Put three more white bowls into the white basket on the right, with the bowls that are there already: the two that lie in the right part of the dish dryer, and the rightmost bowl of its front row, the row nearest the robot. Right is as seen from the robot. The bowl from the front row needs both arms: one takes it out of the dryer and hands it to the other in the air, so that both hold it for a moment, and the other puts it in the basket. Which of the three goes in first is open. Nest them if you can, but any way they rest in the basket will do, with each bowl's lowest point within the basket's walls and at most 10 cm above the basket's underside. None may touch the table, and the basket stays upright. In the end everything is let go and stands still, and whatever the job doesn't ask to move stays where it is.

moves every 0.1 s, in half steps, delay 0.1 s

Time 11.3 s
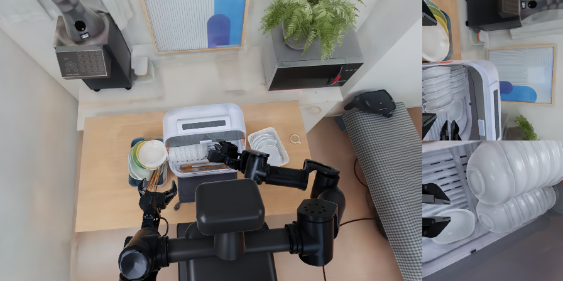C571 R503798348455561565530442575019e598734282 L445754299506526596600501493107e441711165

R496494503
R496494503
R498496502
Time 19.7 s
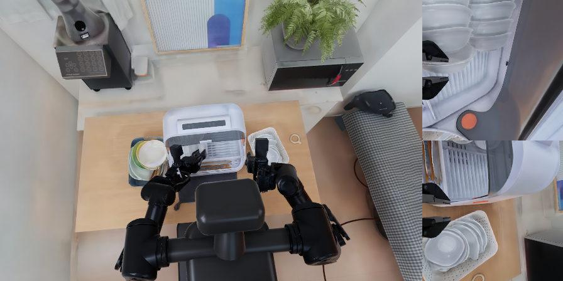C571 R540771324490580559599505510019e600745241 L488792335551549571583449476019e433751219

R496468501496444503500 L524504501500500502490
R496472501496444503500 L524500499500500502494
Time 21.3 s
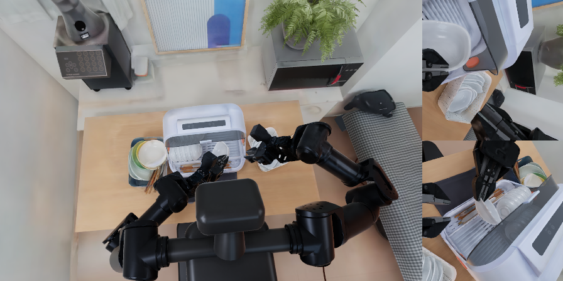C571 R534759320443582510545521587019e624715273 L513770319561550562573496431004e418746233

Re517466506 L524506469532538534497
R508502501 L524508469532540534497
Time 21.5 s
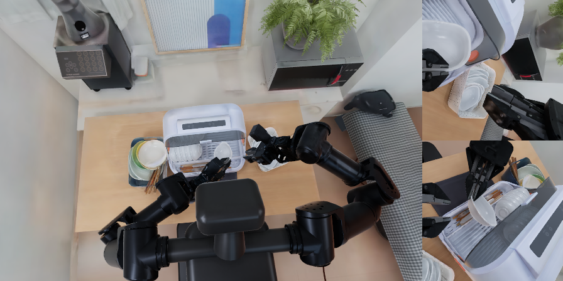C571 R533759320443582510545521587019e625714273 L515771316562551559562513423004e414744239

L522512469532540536497
L522512469532538534497
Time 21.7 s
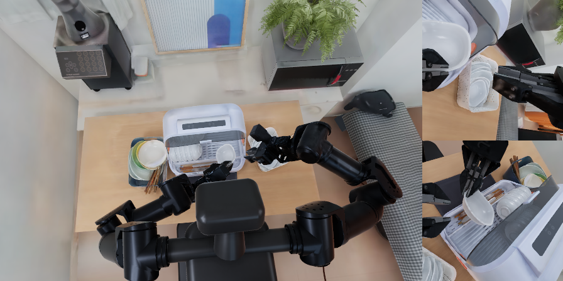C571 R534759320443582510545521587019e625713273 L518774313563554556544534417004e410740247

Re511472506 L522512469532538534497
Re511472507 L520516468532540536497
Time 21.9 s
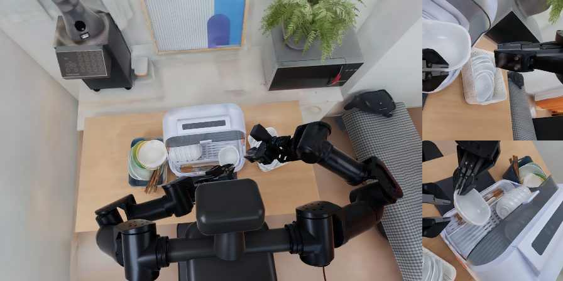C571 R533759320443581510545521587019e626711273 L520776310563556553527549417004e409738254

R504502502 L522514469532540534497
L520516470530538534497
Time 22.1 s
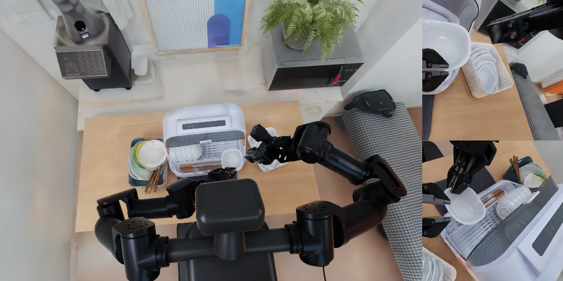C571 R534759320443582510545521587019e627710273 L521777308563557552513558420004e409735259

L517514474524532529497
L515514480523528527497
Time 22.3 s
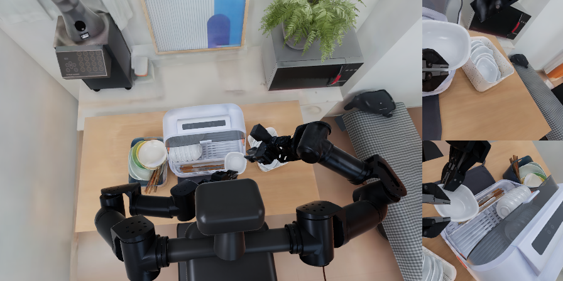C571 R533759320443582510545521587019e627710274 L523779305563560550497566425004e411733266

Re507480505 L510510487518520518497
Re507480505 L507506491511514511497e509492521
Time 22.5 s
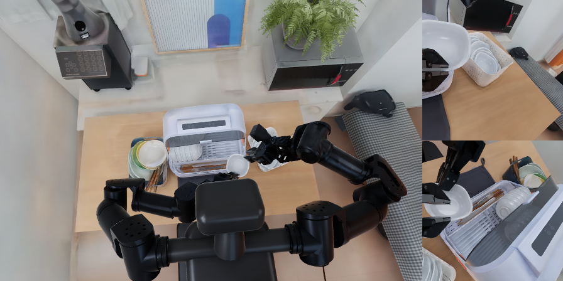C571 R533759320442581510545522587019e627709274 L524780303563561549486570430004e412731270

L501504496505506507497
hold
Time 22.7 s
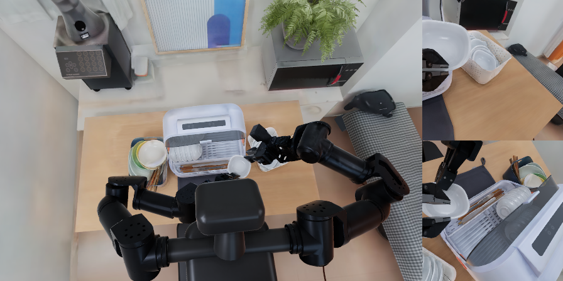C571 R533759320443582510545521587019e627708274 L524781303562562548482571432004e413731271

hold
L502496502
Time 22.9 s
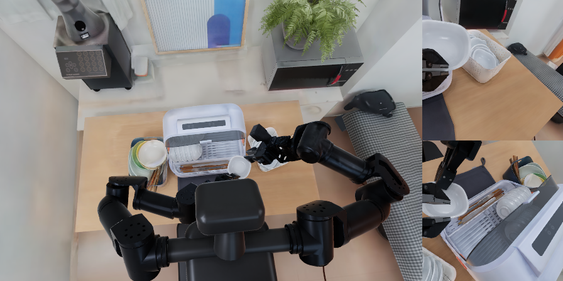C571 R533759320443582510545521587019e627708274 L524781303562562548482571432004e413731271

L500496502
L500498502
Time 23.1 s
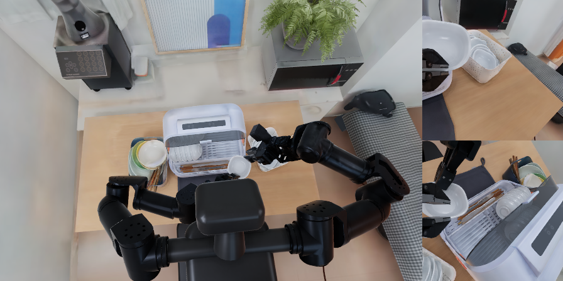C571 R533759320443582510545521587019e628707274 L524780303562562548482571432004e413731271

hold
hold
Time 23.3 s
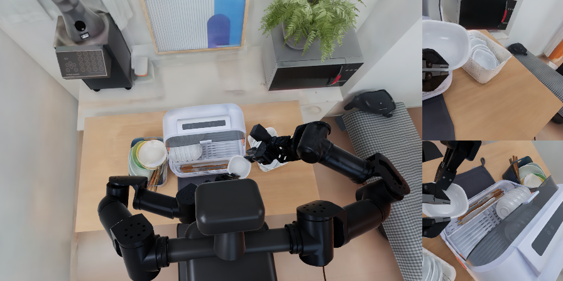C571 R533759320443582510545521587019e628707274 L524780303562562548482571432004e413731271

R496510501502498502500
R494520503503496504500
